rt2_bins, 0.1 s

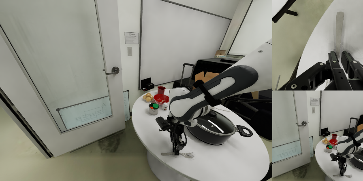R 511 317 17, -36 25 -90, 74 -51 -44, 15. Camera 410 657 537, 72 -51 -47, -57 -82 1

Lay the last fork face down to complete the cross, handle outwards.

0 128 128 128 128 128 128 225
